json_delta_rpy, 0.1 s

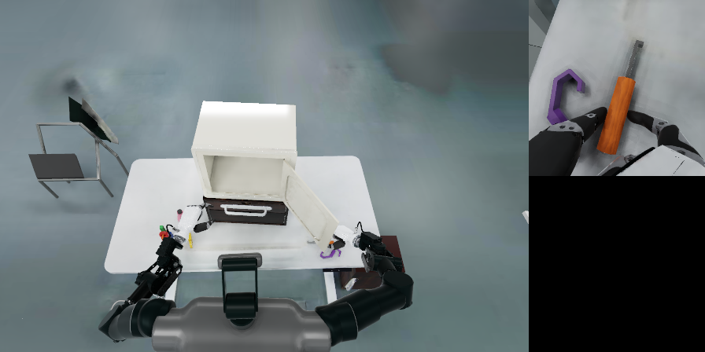R 390 -322 9, -14 48 -87, 96 28 0, 19, tips 10 116 202, 7 163 210, -5 121 139, -23 127 137, -41 133 146. L 432 159 176, 47 -72 -50, 82 15 55, 46, tips 4 101 200, 5 174 205, 14 120 137, 31 123 129, 49 129 136. Camera -140 -47 1267, 57 0 -82, 2 -100 1

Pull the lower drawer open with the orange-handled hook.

{"right": {"position": {"x": -0.4, "y": -0.3, "z": 5.0}, "grip": 0.00}, "left": {"grip": 0.47}}
